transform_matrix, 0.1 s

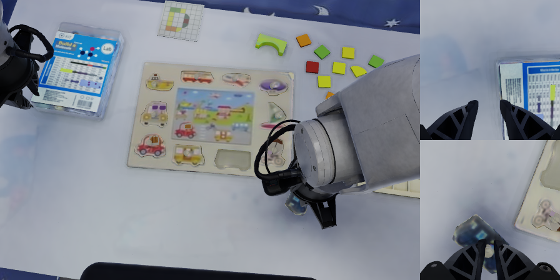R 249 -152 86, 0 0 -100, 96 30 0, 10. L 379 333 104, 0 0 -100, 98 -18 0, 24. Camera 81 -4 794, 33 2 -94, 7 -100 0
right matrix: -0.295 0.955 -0.002 0.249 0.955 0.295 0.001 -0.152 0.002 -0.001 -1.000 0.086; gripper: 0.010
left matrix: 0.183 0.983 0.004 0.379 0.983 -0.183 -0.001 0.333 0.000 0.004 -1.000 0.104; gripper: 0.024

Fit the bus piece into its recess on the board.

right matrix: -0.286 0.958 -0.002 0.250 0.958 0.286 0.004 -0.149 0.004 -0.001 -1.000 0.084; gripper: 0.000
left matrix: 0.183 0.983 0.003 0.379 0.983 -0.183 -0.001 0.334 -0.001 0.004 -1.000 0.104
